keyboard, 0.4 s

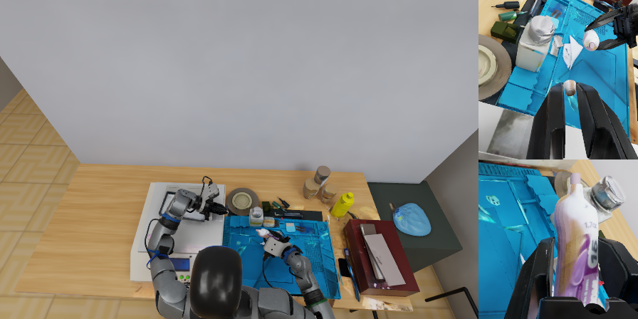R 137 931 375, -53 42 74, 48 -57 67, 33. L -30 850 437, 87 50 -2, 19 -36 -91, 10. Camera 1035, 2 78 63, 100 -3 0

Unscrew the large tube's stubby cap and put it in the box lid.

R> d53 f30 s30 k30 e11 l1 x33 L> a99 r10 w23 i27 q11 j4 x10
